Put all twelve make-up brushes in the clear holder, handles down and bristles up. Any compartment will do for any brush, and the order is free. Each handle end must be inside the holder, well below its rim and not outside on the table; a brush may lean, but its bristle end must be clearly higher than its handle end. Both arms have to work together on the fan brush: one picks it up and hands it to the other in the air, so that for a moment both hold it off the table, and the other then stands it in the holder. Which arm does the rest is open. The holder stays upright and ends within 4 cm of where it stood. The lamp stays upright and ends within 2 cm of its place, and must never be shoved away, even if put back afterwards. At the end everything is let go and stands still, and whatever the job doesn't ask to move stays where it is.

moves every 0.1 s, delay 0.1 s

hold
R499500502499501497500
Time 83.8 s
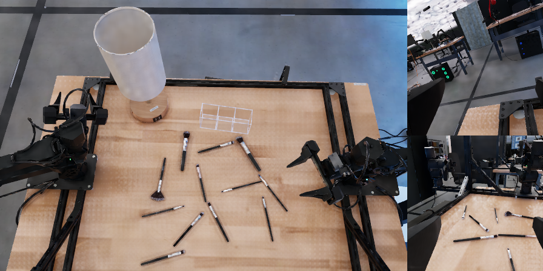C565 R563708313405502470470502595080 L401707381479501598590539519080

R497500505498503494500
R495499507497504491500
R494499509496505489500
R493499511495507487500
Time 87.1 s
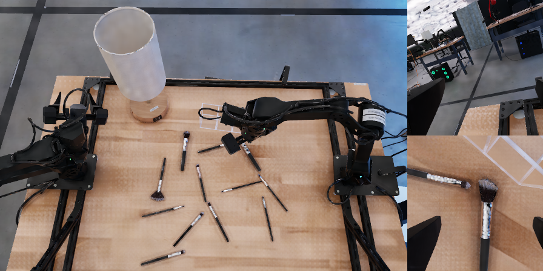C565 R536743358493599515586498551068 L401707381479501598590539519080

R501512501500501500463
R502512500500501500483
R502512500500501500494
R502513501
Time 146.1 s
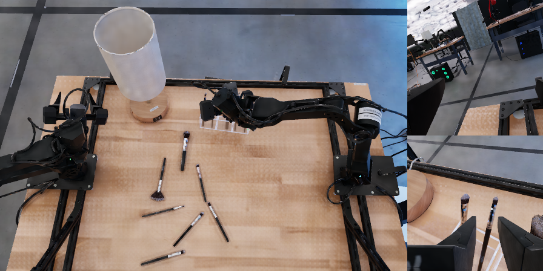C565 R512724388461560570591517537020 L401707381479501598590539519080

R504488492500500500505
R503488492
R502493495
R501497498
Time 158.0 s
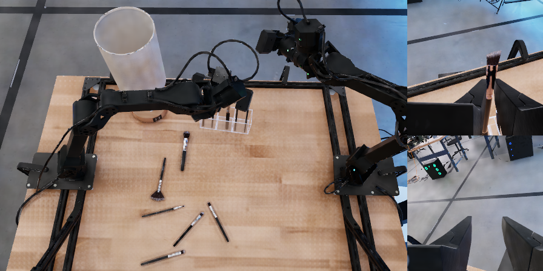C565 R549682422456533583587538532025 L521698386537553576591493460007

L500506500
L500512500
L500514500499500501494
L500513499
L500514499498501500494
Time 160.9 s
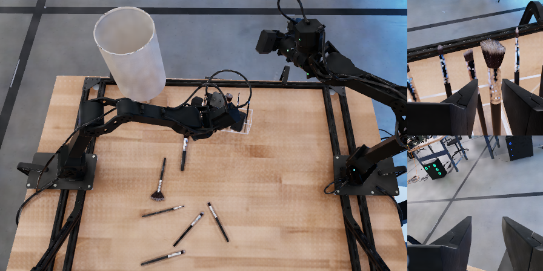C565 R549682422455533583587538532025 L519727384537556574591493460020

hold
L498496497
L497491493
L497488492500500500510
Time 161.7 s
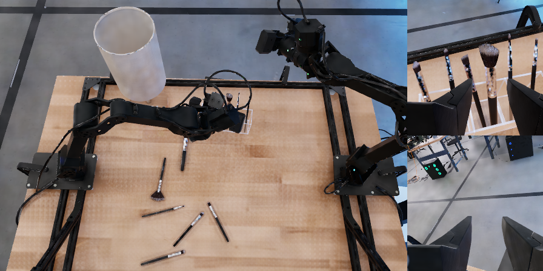C565 R549682422455533583587538532025 L518721379536556574591493460030

L499497498
hold
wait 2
L499502499498501501500
L498506497494504503500
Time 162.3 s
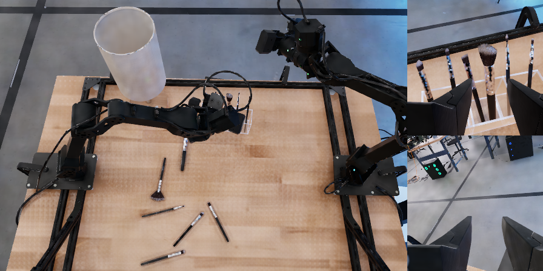C565 R549682422455533583587538532025 L517721379537556574591493460030

L495512492487507505500
L492515487482509507500
L488516482478510508500
L485514480476510508500
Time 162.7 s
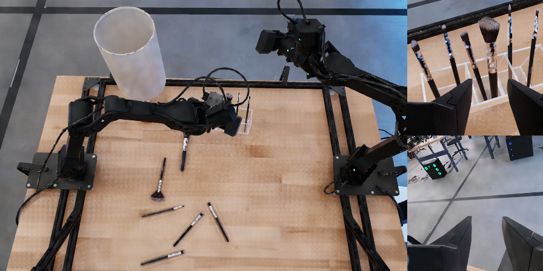C565 R549682422455533583587538532025 L514726374537575555587491452030

L484510479477508507500
L486506480482505505500
L491503487488503503500
L496501494495502501500
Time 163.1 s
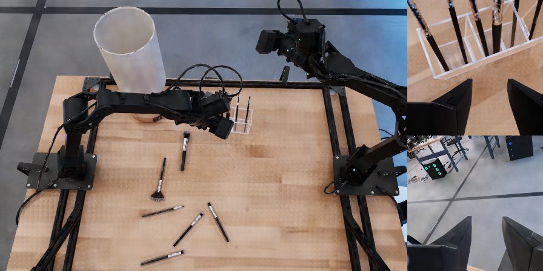C565 R549682422455533583587538532025 L508729367534589531584485448030

hold
hold
hold
hold
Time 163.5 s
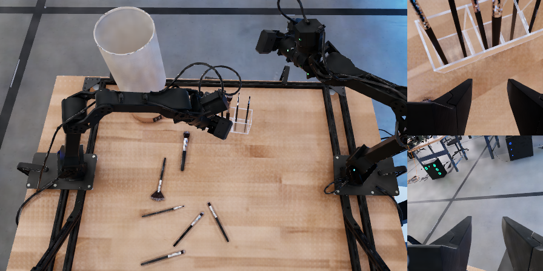C565 R549682422455533583587538532025 L508729367535589530584484449030

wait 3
L494508499496498503500
L479527494485492509500
L461544487473484517500
L450548480466477521500
L452537478468476521500
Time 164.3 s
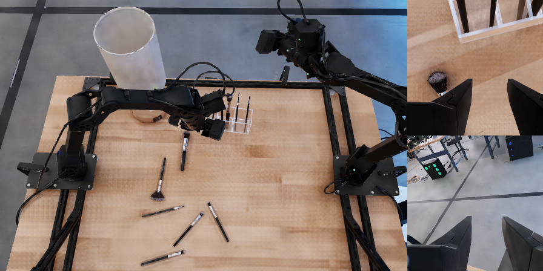C565 R549682422455533583587538532025 L494742362512599505595490471030

L467521483478482515500
L486508492491492506500
L498502498
hold
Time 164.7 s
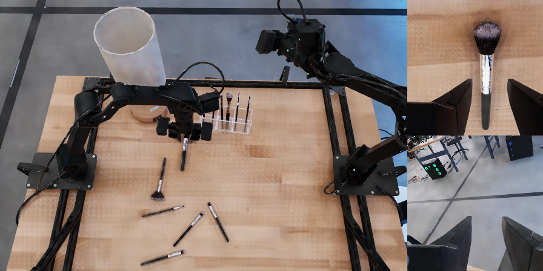C565 R549682422455533583587538532025 L486747358500599487599499488030

hold
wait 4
L499504500
L498508499500498500500
L498511500
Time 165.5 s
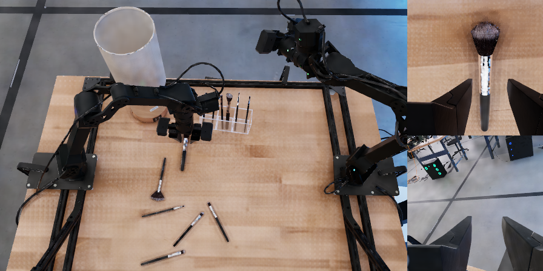C565 R549682422455533583587538532025 L486749358500599488599498488030

L498511500
L499511500500499501500
L499512500
L500510500
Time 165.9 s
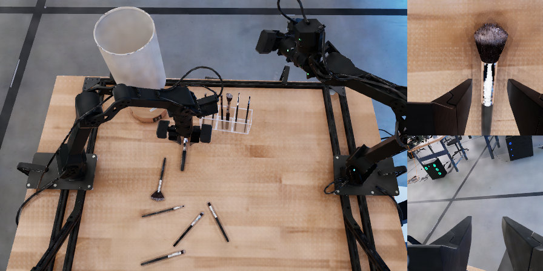C565 R549682422455533583587538532025 L486753358500599488599499490030

L500508500
L500505500500500500470
L499502499500500500470
L499501499500500500482
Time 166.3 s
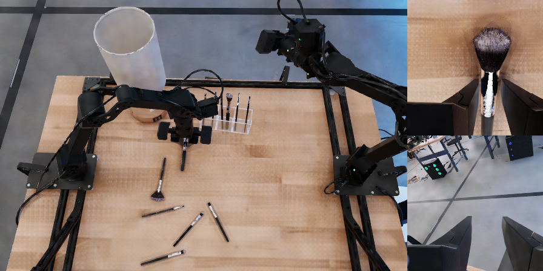C565 R549682422455533583587538532025 L486755358500599488599499490013

L500500500500500500488
L499501500500500500488
L500501500500500500488
L499494500
L499488500
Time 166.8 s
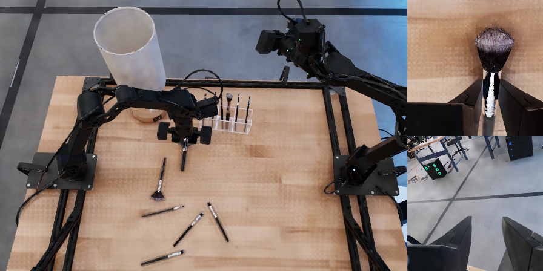C565 R549682422455533583587538532025 L486755358500599488599499490013

L501486500500498500490
L500486500500496500490
L500486500500491500490
L500486500500487499490
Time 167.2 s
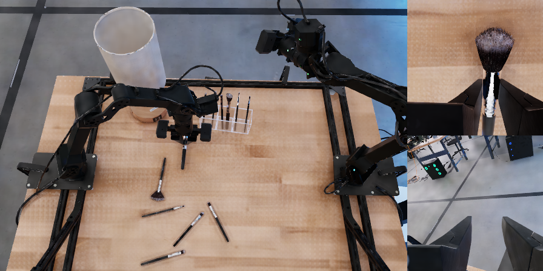C565 R549682422455533583587538532025 L485749358500599488600499495013

L500486500499483499490
L500487500499481500490
L500487499499480500490
L501487499499480500490
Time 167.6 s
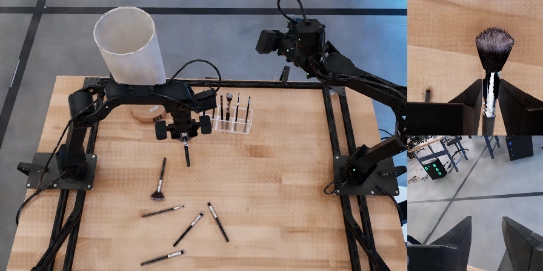C565 R549682422455533583587538532025 L485744358503599488598499518013

L500492499499488500490
L500497500500496499490
hold
hold
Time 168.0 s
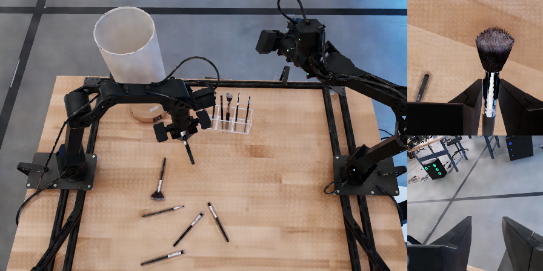C565 R549682422455533583587538532025 L485741358505599489595499532013

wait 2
L501500501501501500490
L504499506505503500490
L507496512510506499490
L511493519515508498490
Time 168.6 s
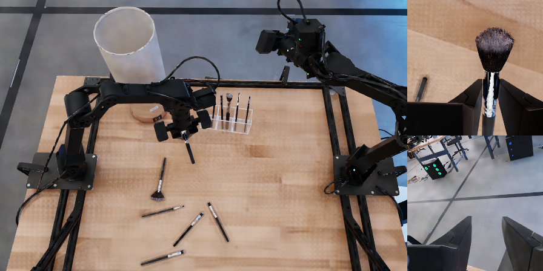C565 R549682422455533583587538532025 L487741360505600495596497528013

L515489525520510497490
L518485528524511498490
L519480531526512498490
L520473532528511499490
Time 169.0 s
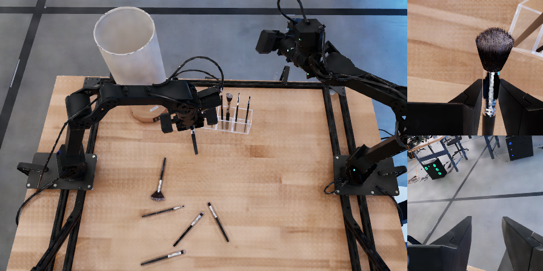C565 R549682422455533583587538532025 L493736371510597524599488510013

L521467532530510499490
L521461530531508500490
L519457527531507501490
L516453523530505502490
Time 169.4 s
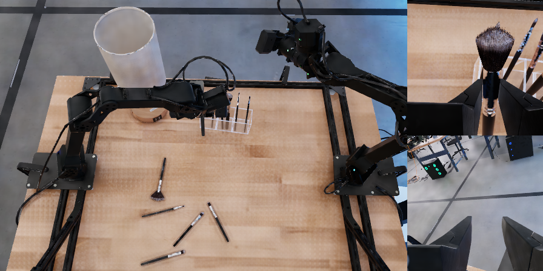C565 R549682422455533583587538532025 L502721383516579559599487490013

L512454519528502502490
L509455514525500502490
L505457511522499502490
L503461507519498502490
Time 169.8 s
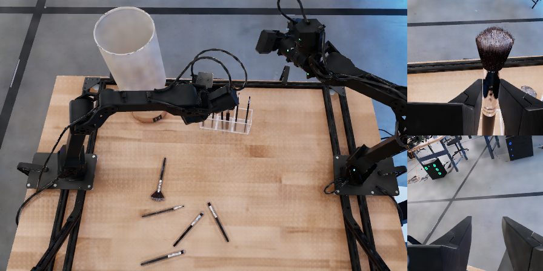C565 R549682422455533583587538532025 L506704389516553583599495484013

L501469504516497502490
L501476502511498501490
L500486501506499500490
L500494500
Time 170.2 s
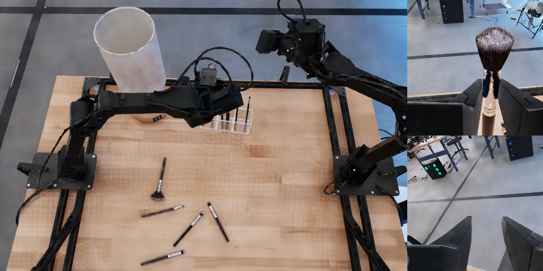C565 R549682422455533583587538532025 L507694390514539591599500485013

hold
hold
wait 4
L500506500
L501511500
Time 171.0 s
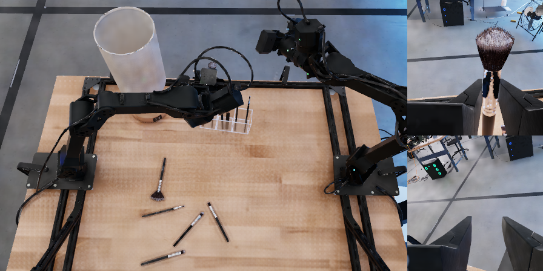C565 R549682422455533583587538532025 L507694390514539591599499485013

L500514500
L501515500
L500515500
L501514500
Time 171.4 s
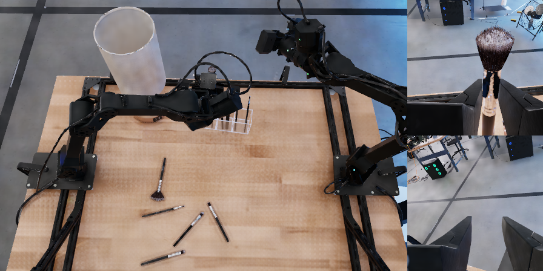C565 R549682422455533583587538532025 L507699390514539591599499485013

L501514500
L501515500
L500516500
L501515500
